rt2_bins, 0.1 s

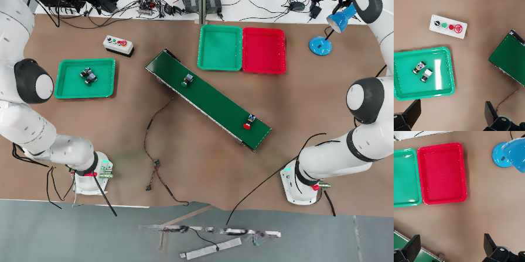R 575 -489 489, 5 8 -100, -12 -99 -9, 88. L 572 472 457, -2 -1 -100, -7 -100 1, 88. Camera -217 -25 1213, 34 2 -94, 4 -100 -1

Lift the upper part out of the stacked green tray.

0 128 128 128 128 128 128 0 127 129 125 128 128 128 117
